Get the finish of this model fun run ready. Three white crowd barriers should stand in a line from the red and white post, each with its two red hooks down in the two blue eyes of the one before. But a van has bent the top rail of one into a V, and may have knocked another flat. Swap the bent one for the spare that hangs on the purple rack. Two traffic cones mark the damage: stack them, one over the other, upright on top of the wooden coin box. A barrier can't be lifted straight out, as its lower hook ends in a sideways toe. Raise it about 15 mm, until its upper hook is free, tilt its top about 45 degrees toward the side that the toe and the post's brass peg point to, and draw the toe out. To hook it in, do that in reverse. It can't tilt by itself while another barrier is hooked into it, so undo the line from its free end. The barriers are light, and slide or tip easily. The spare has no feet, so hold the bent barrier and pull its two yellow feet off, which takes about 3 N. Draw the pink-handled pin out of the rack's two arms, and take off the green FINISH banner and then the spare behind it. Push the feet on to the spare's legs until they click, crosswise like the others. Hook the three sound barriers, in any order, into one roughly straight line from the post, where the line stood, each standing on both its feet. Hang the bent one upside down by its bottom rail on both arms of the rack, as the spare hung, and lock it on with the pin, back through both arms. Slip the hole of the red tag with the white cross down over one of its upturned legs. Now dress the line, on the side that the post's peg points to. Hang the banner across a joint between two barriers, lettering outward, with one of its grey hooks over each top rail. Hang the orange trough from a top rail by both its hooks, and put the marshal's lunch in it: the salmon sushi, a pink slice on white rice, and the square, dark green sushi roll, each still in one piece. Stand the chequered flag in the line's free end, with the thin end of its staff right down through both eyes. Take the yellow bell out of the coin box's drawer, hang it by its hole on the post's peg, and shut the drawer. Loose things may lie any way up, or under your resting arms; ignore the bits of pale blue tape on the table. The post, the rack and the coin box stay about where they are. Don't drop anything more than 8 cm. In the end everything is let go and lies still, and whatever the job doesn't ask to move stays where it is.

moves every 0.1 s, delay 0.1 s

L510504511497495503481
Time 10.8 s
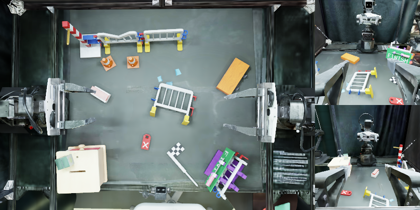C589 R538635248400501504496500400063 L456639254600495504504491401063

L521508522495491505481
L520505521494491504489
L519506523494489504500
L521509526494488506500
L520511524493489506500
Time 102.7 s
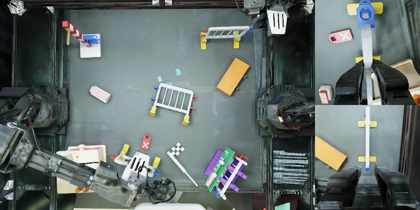C589 R570675319475597501504502400021 L479687202499600506464505407007

L496511496500501501494
L495511495
L496508495
L497508496
L498508496
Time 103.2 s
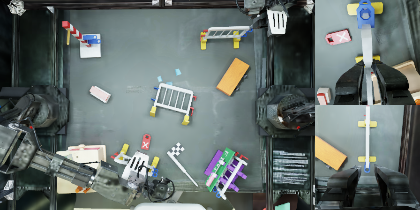C589 R570675319475597501504502400021 L478690202498600506463505407007

L498509496
L498506497499501500516
L498504497499501500516
L499502497499501500512
L498501497
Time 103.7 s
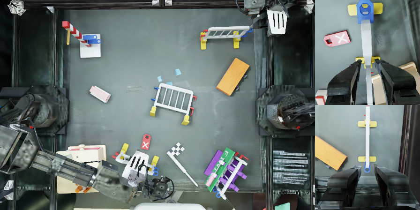C589 R570675319475597501504502400021 L478693202498600506463505407020

L498501497
L498501497
L498501497
L500499496
L502498497499500499500
L502497497
L502498497
L502498497
L502497497
L502497498
L502498498
L501498498
L502497498
R489500499496507499500 L504484496499500498500
R477500499493513499500 L506470495498501497500
R467499497492516498500 L507462494497501497500
R464497496492517498500 L506460494497501497500
R464498495492517498500 L504471495498501497500
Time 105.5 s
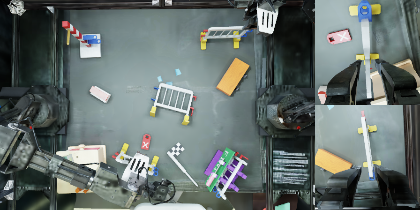C589 R564676318477597496486493401021 L479686201498600505464504407021

R464497494492518498500 L504482496498501497500
R464497492493518497500 L502493497499501499500
R463498490493518497500 L500497498499501500500
R463498489493518496500 L500497498
R464499488493518496500 L501497498
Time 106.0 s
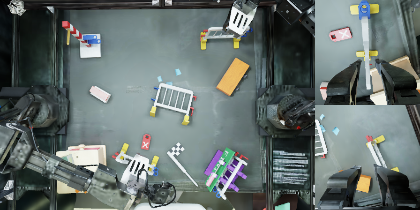C589 R549676314480597489456481412021 L479683201498600505464504407021

R464500485494518496500 L501497498
R464500484494518496500 L501497498
R464501482495518495500 L501497498
R465504482495518495500 L501497498
R465506480495518495500 L502497499
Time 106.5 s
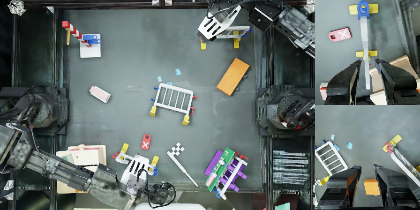C589 R535679307483597483429477433021 L479683201498600505463504407021

R465508479495518495500 L502497499
R476504487498511497500 L501498499
R477505486498510498500 L501498499
R474508484497514497500 L502497499
R478506487498511498500 L501498500
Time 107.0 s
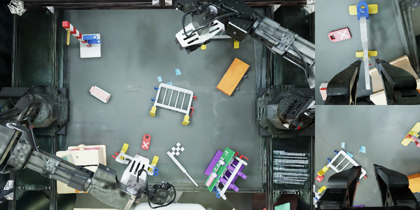C589 R524684299487597479413478455021 L479683201498600505463504407021

R476507483499510497500 L501498500
R474509480498514496500 L501498500
R478508483499511497500 L501497500
R478510480499511497500 L501497500
R476511479499514496500 L501497500
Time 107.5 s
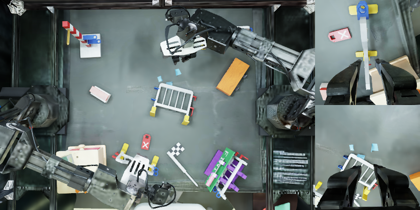C589 R516690290489596476405483475021 L479683200498600505463504407021

R480509481499511497500 L501497500
R480508478499511497500 L501497500
R478510477499514496500
R481509479499511497500 L501498499
R481509477500510497500
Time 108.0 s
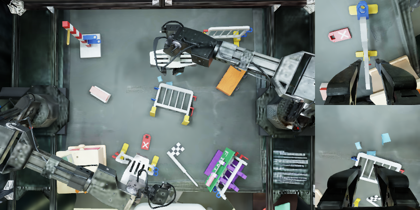C589 R509696280492596474400491498021 L479683200498600505463504407021

R482509478500511497500
R483509479500511497500
R487504485501506499500
R490502488501505499500
R491501490501506499500
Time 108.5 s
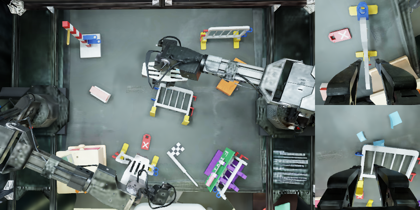C589 R503702270494596473401498513021 L479682200498600504463503407021

R492502490501505499500
R492500491501504500500
R493499492501503500500
R493499493501503500500
R493499494
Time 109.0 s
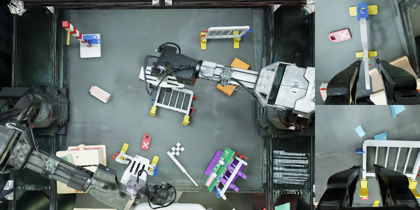C589 R502704266495596473402501522021 L479682200498600504463503407021

R493498494501502501500
R495496496
R496495498
R497494501
R498494501
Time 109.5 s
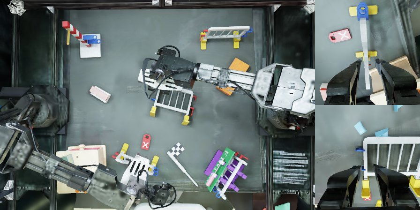C589 R501705264495596473403502524021 L479682200499600504463503407021

R498494501
R498494501
R498494501
R498495501
R498494501
R499495501
R499495501
R499495501
R499495501
R499495501
R499495501
R499495501
R499495501
R499495501
R499495501
R499495501
R499495501
R499495501
R499495501
R499495500
R499496500
R499497500
R499497500
R499497500
R500497500
R501509496500500499500
R502522492
R503529491
R504532490
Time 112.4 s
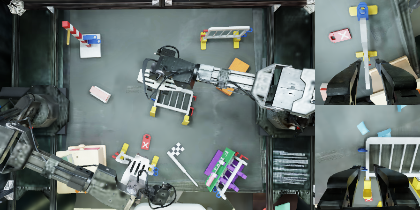C589 R500707264493596474403500524021 L479682200499600504463503407021

R504528492499500497500
R505524493499500497500
R505518494
R505512495
R504508498499500498478
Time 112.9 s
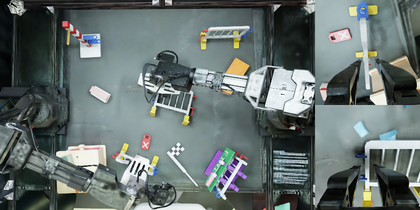C589 R499714262494596474403500524021 L479682200499600504463503407021

R502505499499500499478
R501490499500499500491
R501475498501499500493
R499471498501499501493
R507475495506493501493
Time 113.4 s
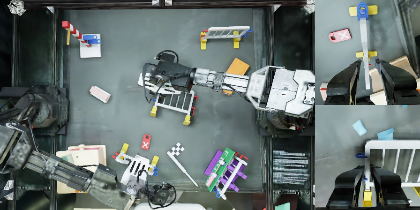C589 R500711262495596474403501524008 L479682200499600504463503407021

R516483492510487500493
R521487490513484500493
R521491489514482500493
R519491493514482500493
R519491494514482500493
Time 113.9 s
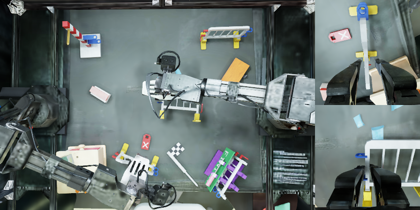C589 R505703261496599489400497505007 L479682200499600504463503407021

R519492496514482500493
R518491496514482501493
R516491496514481501493
R516490497514481501493
R515490497514481501493
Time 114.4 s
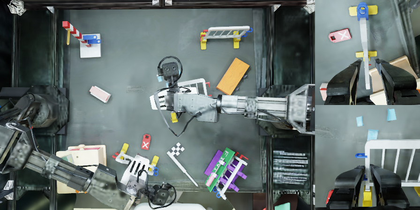C589 R510697260494599509403496477007 L479682200499600504463503407021

R515490498514481501493
R514493498512483501493 L508490507502503496511
R512495498511485500493 L517480516504505491511
R510497498510486500493 L522472520504507489506
R510497497510485500493 L524475527506508488500
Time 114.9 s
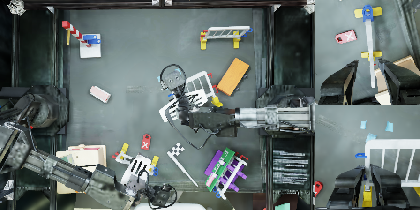C589 R514691260486596525411499454007 L482679203504600507458508410031

R510498497511483500493 L524481534509509488500
R509500498509487500493 L518487527507507491500
R508501497509487500493 L519492528508508491500
R509501497510484500493 L521495532510510491500
R508502497508487499493 L516497526509508493500
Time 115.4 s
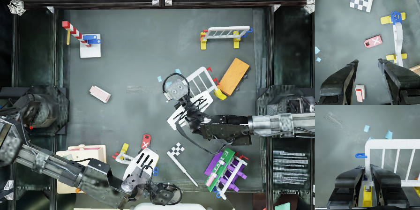C589 R516688259478591534422504438007 L492672213521596516448525419031

R508503496509486500493 L517499527510508493500
R509504496511484500493 L519501530512511492500
R510505492512480500493 L522500534514513491500
R509505490512479500493 L522499535515514491500
R509506489511479500493 L521497532515515492500
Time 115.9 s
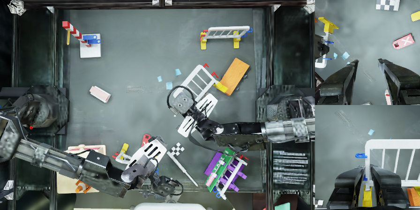C589 R518686257466585540438512422007 L501670224537589527439545435031

R509507489511479500493 L519497530515515494500
R511508488511478499493 L518497528515515495500
R511509487511478499493 L516496526515515495500
R512509485510478499493 L515496524515515495500
R513510485510478499493 L514496522516515496500
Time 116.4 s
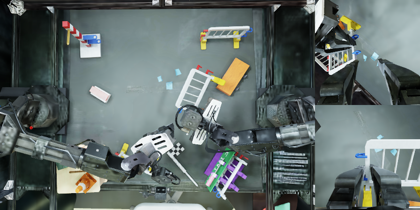C589 R519686251451578540464523410007 L509668234553577535431563465031

R514511484510478498493 L513496520516515497500
R514512483510478498493 L512496517515516497500
R515513483509479498493 L510498516515515498500
R515513484508480498493 L508498513513514499500
R513513488507484497493 L505500510510510500500
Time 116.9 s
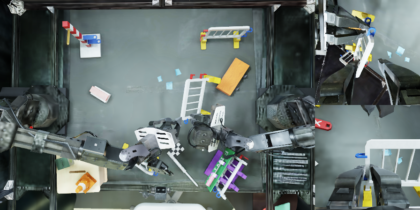C589 R523686243438572531492534406007 L515666239565566536429571498031

R511512491506488497493 L503500508508508500500
R511512493505490497493 L503500507506506500500
R511512494505491497493 L501502507506505500500
R510512494504491497493 L501502507505505500500
R510512495504492497493 L501503505505505501500
